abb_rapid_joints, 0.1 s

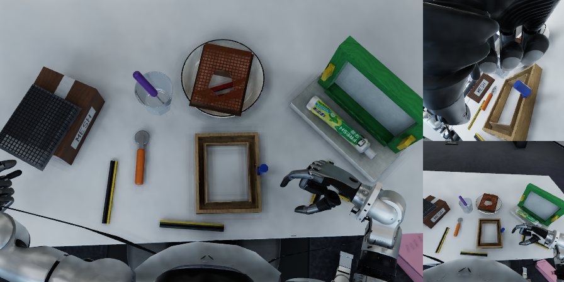R joints 14 -39 -14 2 18 -36 71, 177 -151 119, -43 82 -37, -85 -51 -15, 42, tips 4 -66 139, 3 -122 137, 13 -74 87, 27 -78 83, 40 -81 75. L joints -38 75 -53 69 -42 70 -73, 213 381 90, 68 -69 -27, -19 19 -96, 43, tips -7 68 135, -8 125 133, 5 79 82, 19 82 79, 34 82 75. Camera 61 -6 947, 25 1 -97, 4 -100 0
T_ROB_R: MoveAbsJ [13.6,-39.1,-13.6,1.6,17.9,-35.9,70.6], vmax, fine, tool0;
T_ROB_R: g_MoveTo 42.4;
T_ROB_R: Set_thumb [3.6,-65.7,138.8];
T_ROB_R: Set_index [2.5,-121.9,137.1];
T_ROB_R: Set_middle [13.1,-74.0,87.2];
T_ROB_R: Set_ring [26.8,-78.0,82.6];
T_ROB_R: Set_little [39.8,-80.9,74.6];
T_ROB_L: MoveAbsJ [-37.8,75.1,-52.9,69.2,-42.4,69.5,-72.9], vmax, fine, tool0;
T_ROB_L: g_MoveTo 43.3;
T_ROB_L: Set_thumb [-6.7,67.7,135.5];
T_ROB_L: Set_index [-8.0,124.8,133.4];
T_ROB_L: Set_middle [5.0,78.8,82.1];
T_ROB_L: Set_ring [19.4,82.4,79.2];
T_ROB_L: Set_little [33.9,82.5,75.2];

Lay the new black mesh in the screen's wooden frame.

T_ROB_R: g_MoveTo 46.3;
T_ROB_R: Set_thumb [3.8,-66.3,138.6];
T_ROB_R: Set_index [2.7,-121.3,137.1];
T_ROB_L: MoveAbsJ [-38.2,75.2,-51.1,65.8,-44.4,72.7,-68.7], vmax, fine, tool0;
T_ROB_L: g_MoveTo 48.1;
T_ROB_L: Set_thumb [-6.7,67.8,135.5];
T_ROB_L: Set_index [-7.8,124.1,133.4];
